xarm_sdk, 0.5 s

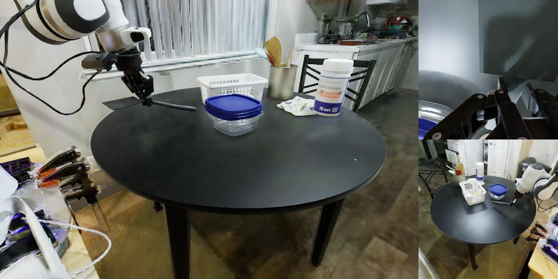R 430 51 121, 26 -2 -96, -13 99 -5, 23. Camera 137 -560 314, 60 65 -46, 73 -69 -2
arm.set_servo_cartesian([429.7, 50.9, 120.9, -176.9, 15.0, -172.0])
arm.set_gripper_position(221)

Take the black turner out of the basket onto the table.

arm.set_servo_cartesian([412.0, 47.7, 44.9, -176.7, 14.9, -171.0])
arm.set_gripper_position(2)
